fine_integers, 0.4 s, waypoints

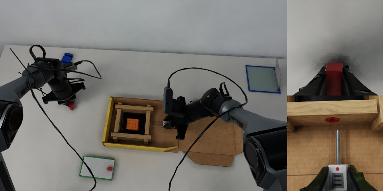R 316 -96 29, 2 51 -86, 100 -3 1, 18. L 383 265 15, -1 0 -100, 47 -88 0, 14. Camera 14 -31 821, 45 3 -89, 6 -100 0
31641,-9578,2943,-19502,-19040,-5388,1751,38318,26481,1546,30476,7589,-143,1376

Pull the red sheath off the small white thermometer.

31328,-9628,2679,-19525,-18968,-5169,452,38348,26493,1560,30489,7600,-59,0
